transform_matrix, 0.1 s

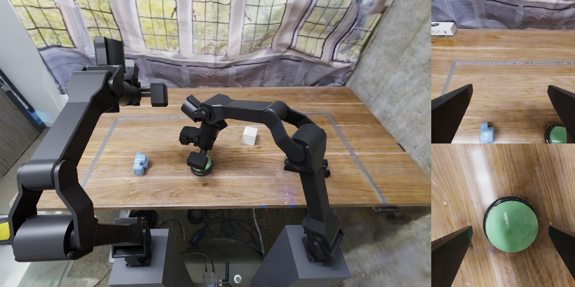R 297 84 64, 6 24 -97, 96 -28 0, 86. L 355 253 280, 78 0 -62, 0 -100 0, 86. Camera -173 39 629, 69 -1 -72, -2 -100 0
right matrix: 0.269 0.961 0.063 0.297 0.932 -0.276 0.236 0.084 0.244 -0.005 -0.970 0.064; gripper: 0.086
left matrix: 0.620 -0.005 0.785 0.355 -0.005 -1.000 -0.003 0.253 0.785 -0.002 -0.620 0.280; gripper: 0.086

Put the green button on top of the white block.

right matrix: 0.267 0.962 0.062 0.299 0.932 -0.274 0.236 0.083 0.244 -0.005 -0.970 0.052
